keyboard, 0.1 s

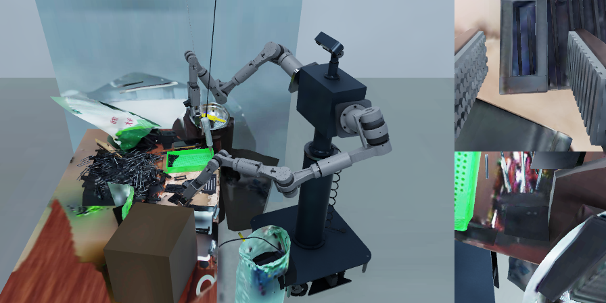R -168 1091 1885, -1 100 -1, -33 0 94, 81. L -194 1250 1428, -43 85 30, 57 0 82, 39. Camera 1274, 0 56 83, 100 0 0

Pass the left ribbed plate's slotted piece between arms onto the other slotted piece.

-
